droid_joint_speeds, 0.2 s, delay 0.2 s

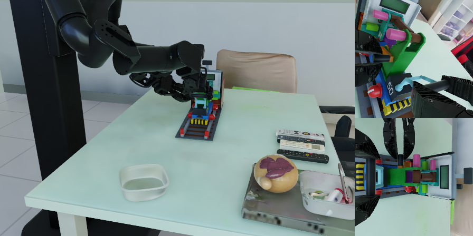R joints -43 -24 72 -89 -22 26 36, 373 139 140, -4 77 -64, 100 6 0, 64. L joints 19 23 -35 -122 16 55 67, 304 224 106, 70 48 -52, 3 -76 -65, 15. Camera 648 -1114 556, -26 89 -37, 96 28 0

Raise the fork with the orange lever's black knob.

[0.00, 0.00, 0.00, 0.00, 0.00, 0.00, 0.00, 0.78, -0.03, -0.03, -0.03, 0.11, -0.03, -0.08, -0.01, 1.00]
